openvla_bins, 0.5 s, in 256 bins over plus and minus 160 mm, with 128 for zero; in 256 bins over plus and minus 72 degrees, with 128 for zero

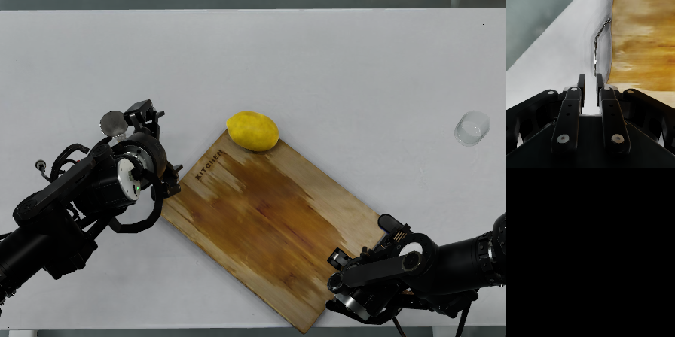R 182 179 1148, 16 13 98, -76 -61 20, 16. L -137 -45 1161, 21 -26 94, -29 -94 -19, 87. Camera 1209, 0 -31 -95

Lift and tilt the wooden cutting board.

128 129 134 128 128 128 45 131 129 131 127 127 130 255
